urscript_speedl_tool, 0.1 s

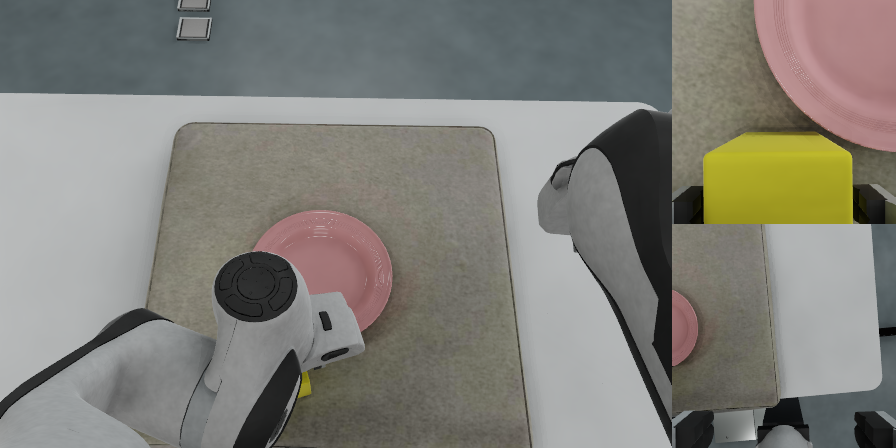R 273 513 248, 1 100 -2, 99 -1 -11, 78. L -67 771 201, 0 100 0, 96 0 29, 78. Camera 868, 0 88 47, 100 0 0

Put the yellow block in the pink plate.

speedl(in_tool([0.000, 0.000, 0.000, 0.00, 0.00, 0.00]), a=5) # right
rq_move(0) # right
speedl(in_tool([-0.001, 0.000, 0.009, 0.00, 0.00, 0.00]), a=5) # left
rq_move(13) # left
